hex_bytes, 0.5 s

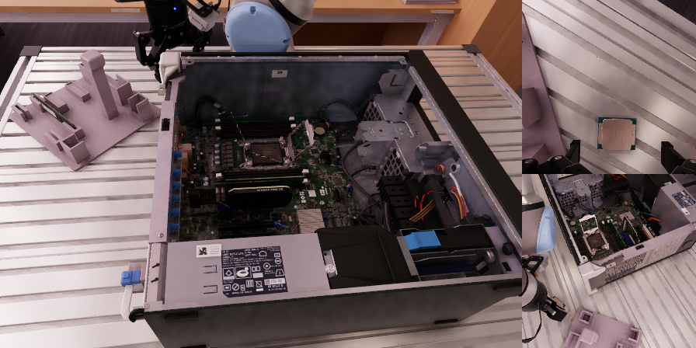R -142 457 620, 7 99 -8, 81 -1 58, 88. Camera 483, 5 79 62, 100 -7 0

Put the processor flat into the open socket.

7FC8047ED8168CB81B002
